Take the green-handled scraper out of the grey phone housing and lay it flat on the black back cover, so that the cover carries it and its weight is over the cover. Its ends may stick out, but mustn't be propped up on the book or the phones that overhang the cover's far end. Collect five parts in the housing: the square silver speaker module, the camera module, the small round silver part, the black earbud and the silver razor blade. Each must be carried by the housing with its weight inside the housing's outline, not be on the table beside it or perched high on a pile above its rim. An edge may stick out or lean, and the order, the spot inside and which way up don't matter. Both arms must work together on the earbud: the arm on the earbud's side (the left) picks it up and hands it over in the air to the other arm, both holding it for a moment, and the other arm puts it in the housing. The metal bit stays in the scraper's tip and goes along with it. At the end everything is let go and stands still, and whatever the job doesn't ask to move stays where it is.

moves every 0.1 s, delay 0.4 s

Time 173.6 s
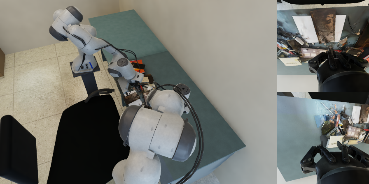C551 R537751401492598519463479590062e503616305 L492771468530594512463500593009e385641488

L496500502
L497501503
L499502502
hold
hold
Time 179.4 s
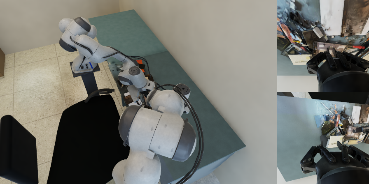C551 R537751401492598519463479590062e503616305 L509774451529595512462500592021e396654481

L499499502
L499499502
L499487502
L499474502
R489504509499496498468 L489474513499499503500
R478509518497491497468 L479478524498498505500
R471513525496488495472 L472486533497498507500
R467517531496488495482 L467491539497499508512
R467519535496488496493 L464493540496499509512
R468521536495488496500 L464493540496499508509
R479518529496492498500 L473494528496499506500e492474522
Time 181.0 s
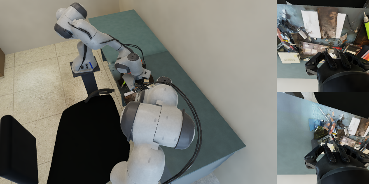C551 R520755412498599512442489581030e504619313 L496765468516598508457500590034e392637492

R478520530496491496500 L476493527495499504500
R475522533495489495500 L473493532495499505500
R481519528496493497500 L480494524496499503500
R480520529496492497500 L479493525496499504500
R480522530496491496500 L478492527496500504500
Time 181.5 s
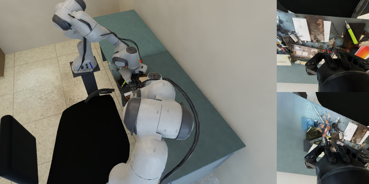C551 R511759419501600508431495572030e505623321 L486764479508600505454500589034e390630501

R477523533496490495500 L475492533496500504500
R481521528497493496500 L481493525497500503500e498483534
R487525522498496497500 L480494526496500503500e499483539
R496528515498498498500 L479494527496500504500
R501532512 L476494533496500504500
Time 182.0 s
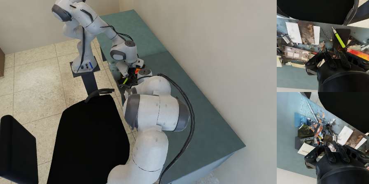C551 R502762427506600504422502562030e505628329 L476763490500600500451500587034e389623512

R502527509 L483495524497500503500
R501521509 L481496525497500504500
R501515508 L480494528498500504500
R501511508 L479491534498499504500
R501509507 L488490528
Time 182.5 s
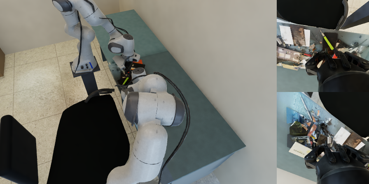C551 R497768432508600502418506557030e504633336 L466761501493600494449501586034e388617524

R501509506 L489487531501499500500
R500509505 L488485533501499500500
R500508504 L483484539500499501500
R500505503 L490485532
R500502502 L490486532501500499500
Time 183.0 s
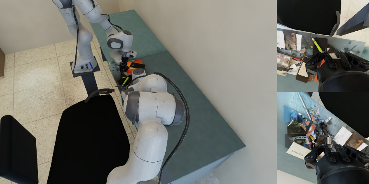C551 R497770433508600501418506557030e504635338 L455763510482598487446502584034e385615530

L490486530501500500500
R500498500 L489486529501499500500
R500498499 L491487527501499499500
R500498499 L494487524501500499500
R500498499 L499488518
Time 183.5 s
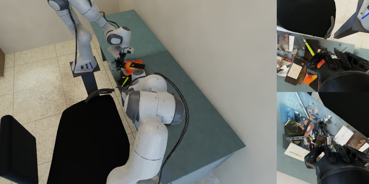C551 R497773434509600501419507558030e505637340 L447761520476596483444501583034e378615527

R500498499 L503493513502501497500
R500498499 L505496511502501496500
R500498499 L506499510502501496500
R500498499 L507501510502500496500
R500498499 L509503510502500496500
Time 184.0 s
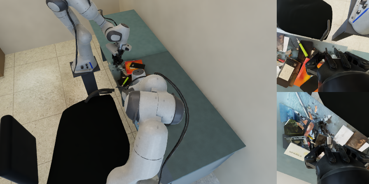C551 R497773434509600501419507558030e505637340 L441760527472594481443500582034e375616526

R500498498 L511504510502500496500
R500498498 L512504509502500496500
R500499498 L513502508502500496500
R499500497 L513500507502501496500
R499500497 L513498507503501495500
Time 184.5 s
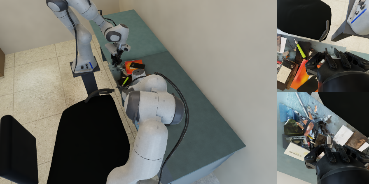C551 R497773435509600501419506558030e505637340 L439762528471594481443499582034e375616526

R499500498 L514497508503501495500e495503490
R500500499 L514496508503501495500
L514496508503501495500
L513495507502501495500
L510495504502500496500
